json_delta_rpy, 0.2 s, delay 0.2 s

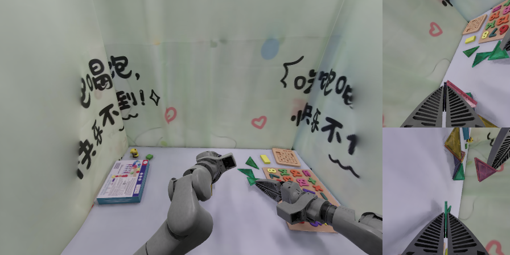R 342 -266 41, 80 44 -41, 36 20 91, 4. L 398 -85 138, 83 -33 -44, -55 -38 -74, 4. Base. Camera -120 24 584, 87 0 -50, 0 -100 0

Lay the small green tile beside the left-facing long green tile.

{"right": {"position": {"x": 0.2, "y": -0.4, "z": -2.9}, "grip": 0.00}, "left": {"position": {"x": 2.9, "y": -0.4, "z": -0.3}, "rotation": {"roll": -3.8, "pitch": 2.7, "yaw": 1.0}, "grip": 0.00}}
